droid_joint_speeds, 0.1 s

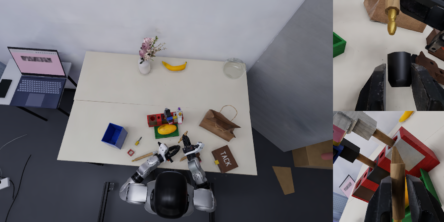R joints 4 -20 21 -29 68 4 -16, 303 -69 111, 94 33 -10, 13 -59 -80, 13. L joints -2 25 -32 -21 -41 18 -8, 242 -33 62, 59 -79 -18, -68 -60 43, 21. Camera 66 27 1124, 35 2 -93, 8 -100 1

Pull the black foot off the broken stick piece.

[-0.56, -0.91, -0.31, -0.66, 0.28, 0.47, -0.40, 1.00, -0.34, 0.59, 0.04, -0.28, -0.10, 0.53, -0.17, 1.00]
